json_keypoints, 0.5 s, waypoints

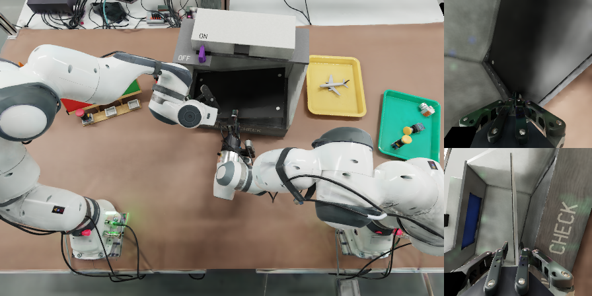R 399 -32 122, 99 -15 2, -2 -25 -97, 30. L 447 143 92, 56 6 -82, -70 -50 -51, 0. Camera -88 16 1042, 35 1 -94, 0 -100 -1
{"right": {"points": [280.5, -13.9, 119.5, 399.7, -25.3, 146.0, 398.7, -38.0, 97.3]}, "left": {"points": [379.8, 135.6, 190.5, 440.1, 138.1, 86.3, 454.3, 148.2, 96.8]}}

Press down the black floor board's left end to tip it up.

{"right": {"points": [286.4, -11.6, 116.5, 406.2, -20.4, 140.6, 404.7, -32.8, 92.4]}, "left": {"points": [379.9, 136.8, 181.2, 435.9, 140.1, 74.6, 450.5, 150.2, 84.5]}}
